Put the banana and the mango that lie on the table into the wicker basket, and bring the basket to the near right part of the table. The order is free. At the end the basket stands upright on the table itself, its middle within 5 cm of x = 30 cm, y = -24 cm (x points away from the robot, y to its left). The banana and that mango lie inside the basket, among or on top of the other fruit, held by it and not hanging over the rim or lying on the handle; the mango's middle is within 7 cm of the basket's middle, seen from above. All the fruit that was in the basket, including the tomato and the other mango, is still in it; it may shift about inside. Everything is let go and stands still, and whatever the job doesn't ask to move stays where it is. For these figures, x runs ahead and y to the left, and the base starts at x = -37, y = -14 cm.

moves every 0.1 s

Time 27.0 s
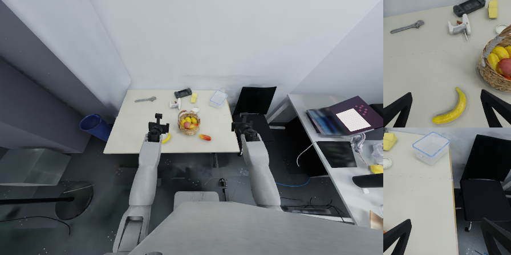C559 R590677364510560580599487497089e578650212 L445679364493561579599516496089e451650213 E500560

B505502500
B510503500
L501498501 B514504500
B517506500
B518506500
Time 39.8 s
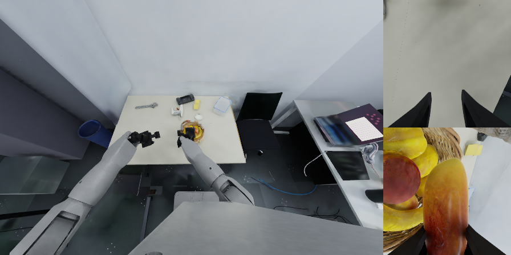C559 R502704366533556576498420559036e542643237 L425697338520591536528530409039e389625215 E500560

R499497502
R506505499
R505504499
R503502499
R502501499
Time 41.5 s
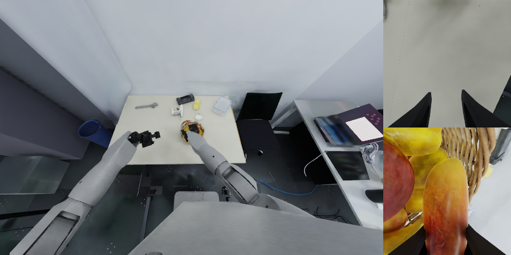C559 R508717378522565573476431569035e546639252 L425696338520591536528530409039e389625215 E500560

R499500501499499500520
R498499501500499500520
R498498501500500500514
R498498500
R498498501
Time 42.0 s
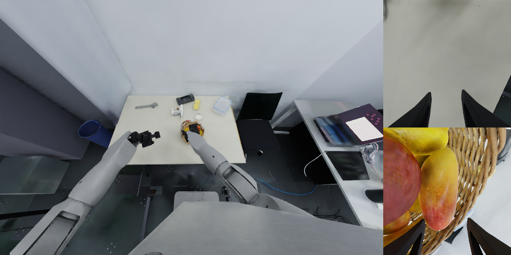C559 R508717377522566572476432569053e547639251 L425696338520591536528530409039e389625215 E500560

hold
hold
R497491490
R495483480
R491475471501499501500
R495480461499500502500
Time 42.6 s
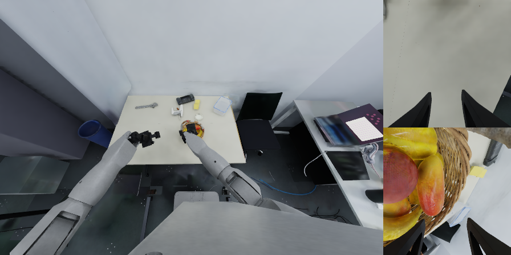C559 R503707371520566573476431569053e552642245 L425696338520591536528530409039e389625215 E500560

R498475452497501504500
R496467448495501507500
R496453456491500516500
R498445465487500523500e517508468
R505446488485500527500e506504484
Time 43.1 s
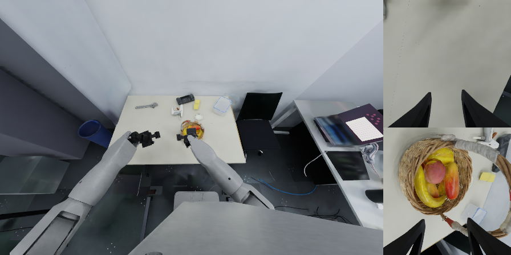C559 R500688349501581559494441581053e563648230 L425696338520591536528530409039e389625215 E500560

R507450506485501528500
R505463519483500528500
R506466529484501528500
R504474535486501524500
R503481535488500521500e496488539
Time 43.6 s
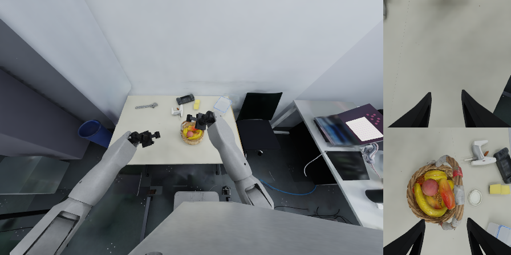C559 R506672360462585535518469593053e561646238 L425696338520591536528530409039e389625215 E500560

R500492520493499512500e501492525
R500497507498499503500
hold
R499504496
R500503498
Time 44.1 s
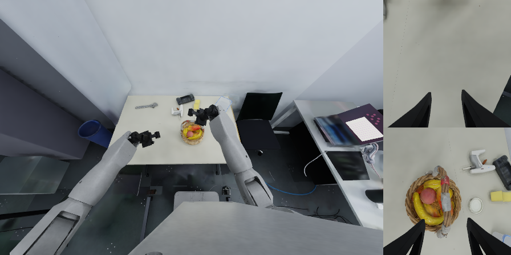C559 R505670364455583532519474595053e561643245 L425696338520591536528530409039e389625215 E500560

R500502499
hold
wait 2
R494515506500497500500
R487530512500494500500
R484534512499496500500
